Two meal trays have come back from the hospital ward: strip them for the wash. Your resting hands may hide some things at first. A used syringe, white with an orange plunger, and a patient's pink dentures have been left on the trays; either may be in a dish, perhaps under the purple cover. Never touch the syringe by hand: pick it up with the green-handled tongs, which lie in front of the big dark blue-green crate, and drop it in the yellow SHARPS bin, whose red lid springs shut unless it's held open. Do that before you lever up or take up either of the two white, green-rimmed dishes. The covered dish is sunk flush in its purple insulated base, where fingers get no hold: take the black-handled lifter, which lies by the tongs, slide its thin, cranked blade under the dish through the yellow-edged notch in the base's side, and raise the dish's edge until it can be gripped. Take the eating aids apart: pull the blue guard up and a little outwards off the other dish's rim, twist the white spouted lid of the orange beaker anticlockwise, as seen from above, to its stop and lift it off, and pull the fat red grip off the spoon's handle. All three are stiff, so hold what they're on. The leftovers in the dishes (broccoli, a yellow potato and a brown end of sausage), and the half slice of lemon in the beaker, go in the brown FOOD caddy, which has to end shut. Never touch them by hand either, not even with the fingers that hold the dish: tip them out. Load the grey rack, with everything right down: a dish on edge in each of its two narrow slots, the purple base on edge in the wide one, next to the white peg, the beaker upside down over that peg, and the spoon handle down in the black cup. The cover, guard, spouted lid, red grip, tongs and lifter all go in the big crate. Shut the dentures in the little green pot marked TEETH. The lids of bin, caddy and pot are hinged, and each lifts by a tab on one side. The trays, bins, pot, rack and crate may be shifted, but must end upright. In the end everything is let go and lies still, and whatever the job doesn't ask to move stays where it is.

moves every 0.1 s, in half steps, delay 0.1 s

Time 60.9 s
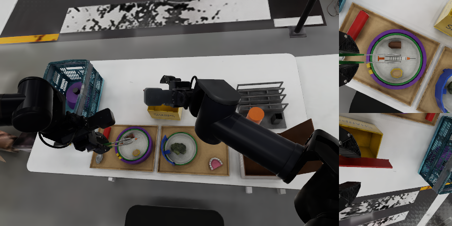C563 R467671352450566555512442581042e554610253 L409689302506600503535500406018e351572279

R505498521490500501500
R506492527492502501500
R505494523492502501500
R505496519492500501500
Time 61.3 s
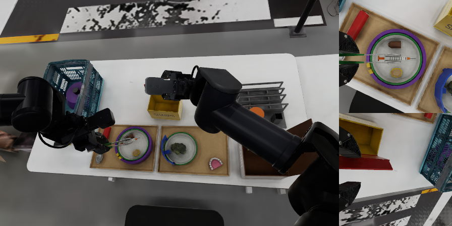C563 R468671356449570550513448585042e551609257 L410688302507600503535500406018e350572279

R505496518494500501500
R507496517494502501500
R504496516494502501500
R504496512
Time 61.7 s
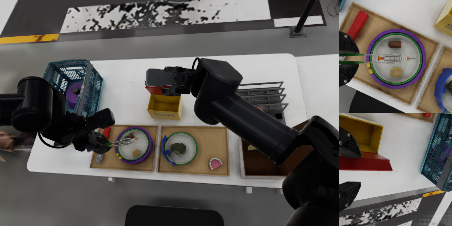C563 R468670358449572547513452587042e549608259 L410688302507600503535500406018e350572279

R503498506
hold
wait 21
L509466517502502500490
L515430532504506497490
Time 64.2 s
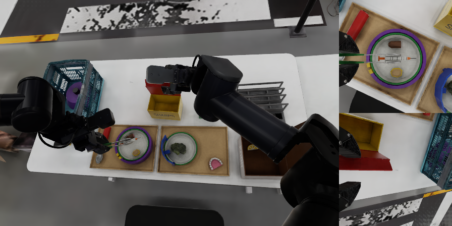C563 R469670359449572547514453587042e549608260 L409688302506600502535500406018e351571279

L536440555507516495490
L547472562509522495490
L546492550507520495490
L542496550507520493490
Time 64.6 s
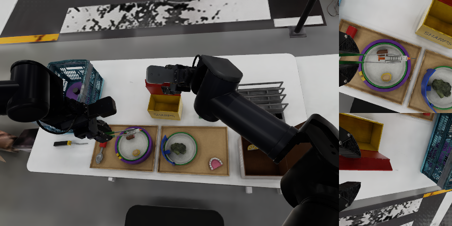C563 R469670359449572547514453587042e549608260 L416679311510599505524503403018e354566282

L544500554509522493490
L544502554509522495490
L546504552507522495490
L547502556509524493490
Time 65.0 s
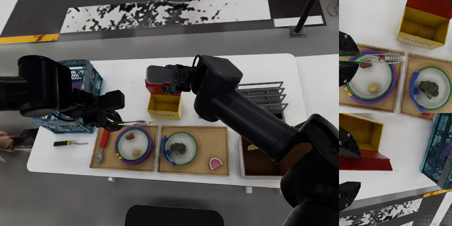C563 R469670359449572547514453587042e549608260 L426679321516598509508508401018e360565284

L544502554509522493490
L540504555507520495490
L543506558507520495490
L541508557507520495490
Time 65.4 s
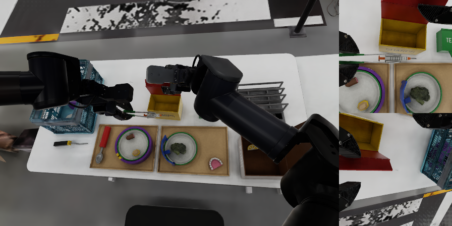C563 R469670359449572547514453587042e549608260 L435679332523597511491514401018e366565287

L529514558504512497490
L518518556502506498490
L514518553502504498490
L510516541
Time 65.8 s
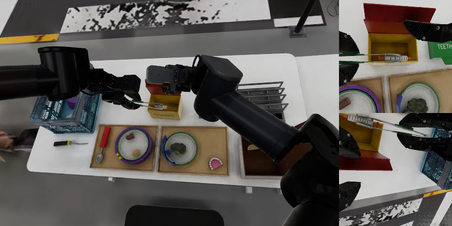C563 R469670359449572547514453587042e549608260 L441681343526596512483517403018e373569289

L508512527502502500490
L504516516
L501520510
L501522506
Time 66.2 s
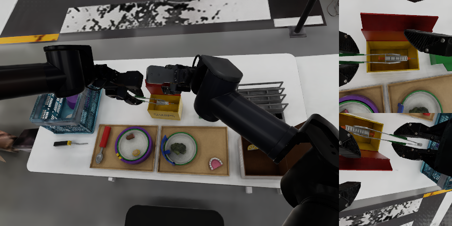C563 R469670359449572547514453587042e549608260 L442683348527596512482518403018e376572290

L501518508
L503518506
L503516506
L503516506
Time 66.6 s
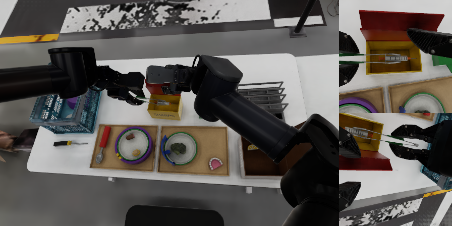C563 R469670359449572547514453587042e549608260 L442687349527596512482517403018e378575290

L503514506
L500508502500500500514
L500504500500500500506
L502502500500500500505
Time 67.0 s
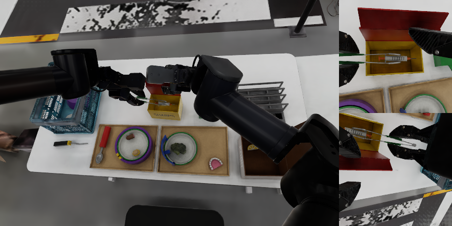C563 R469670359449572547514453587042e549608260 L442689350527596512482517403022e379576290

hold
hold
hold
hold
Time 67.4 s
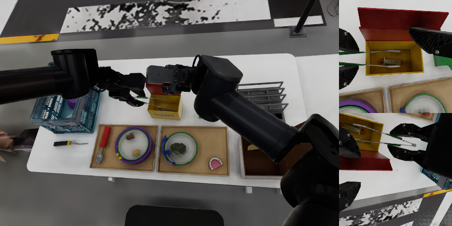C563 R469670359449572547514453587042e549608260 L442689350527596512482517403025e378575290

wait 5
L479478493
L459458486
L445444486500496500500
L470464488
L465468493502492498500
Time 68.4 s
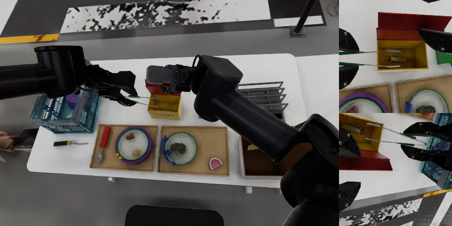C563 R469670359449572547514453587042e549608260 L435682348527596513483517403025e370570289

L450466493501484496500
L452468501502484498500
L456472504503480495500
L447470510505470493500
